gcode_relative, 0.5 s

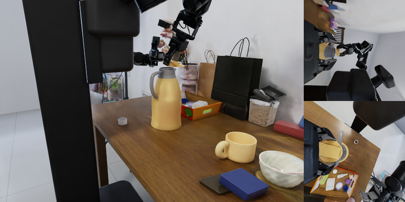R 229 -69 313, -19 37 -91, 89 45 -1, 74. L 295 108 342, -27 -94 21, -95 30 11, 58. Camera -338 -868 429, 48 82 -29, 86 -51 0

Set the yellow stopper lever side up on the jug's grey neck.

T1 G91 G1 X-6.5 Y12.1 Z-10.8 A0.3 B0.0 C-0.3 S32.6
T2 G91 G1 X0.0 Y0.0 Z0.0 A0.0 B0.0 C0.0 S58.2
